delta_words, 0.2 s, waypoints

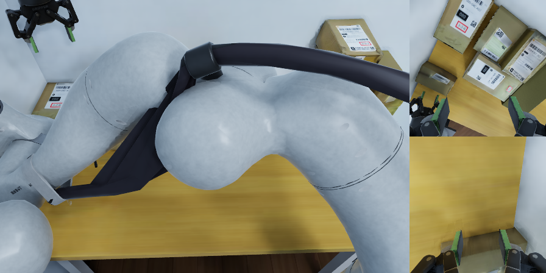R -455 671 370, -25 97 7, -97 -25 -3, 56. L -386 422 668, 1 100 -6, 80 3 60, 87. Camera 716, 1 76 65, 100 -1 0

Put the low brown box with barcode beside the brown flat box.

R left 7 down 20 away 8 tipaway 1 tipleft 1 close 1 L right 0 tipaway 0
